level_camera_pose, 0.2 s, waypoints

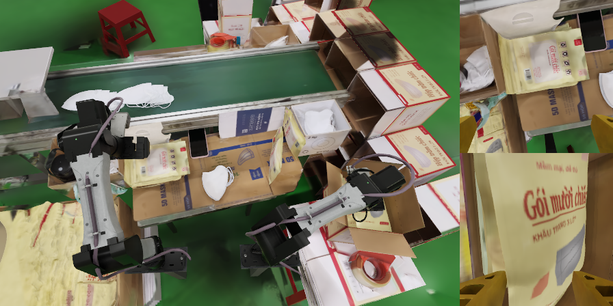R 437 765 272, 45 87 18, 89 -44 -8, 51. L -305 648 397, -4 88 47, 100 2 4, 94. Camera 957, 1 86 51, 100 -1 0
R609691318545587518589456492051 L424662349496588547600502504094

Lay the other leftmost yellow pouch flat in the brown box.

R609677321542589517590462478052
